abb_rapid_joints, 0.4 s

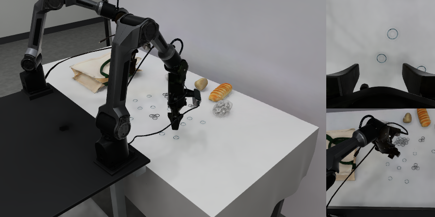R joints 2 110 -53 -1 42 51, 291 -264 78, -4 -3 -100, 69 72 -5, 70. L joints -38 114 -88 0 62 -5, 330 53 173, 7 -9 -99, 54 84 -4, 49. Camera -383 -967 727, 56 64 -52, 75 -66 0
T_ROB_R: MoveAbsJ [2.5,109.7,-52.9,-1.1,42.0,51.1], vmax, fine, tool0;
T_ROB_R: g_MoveTo 70.5;
T_ROB_L: MoveAbsJ [-38.4,114.1,-87.7,0.4,62.2,-5.1], vmax, fine, tool0;
T_ROB_L: g_MoveTo 48.6;

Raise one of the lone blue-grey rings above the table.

T_ROB_R: MoveAbsJ [2.8,117.2,-51.8,-1.9,34.0,53.0], vmax, fine, tool0;
T_ROB_R: g_MoveTo 70.1;
T_ROB_L: MoveAbsJ [-43.4,133.2,-95.8,0.5,57.6,-6.8], vmax, fine, tool0;
T_ROB_L: g_MoveTo 48.0;
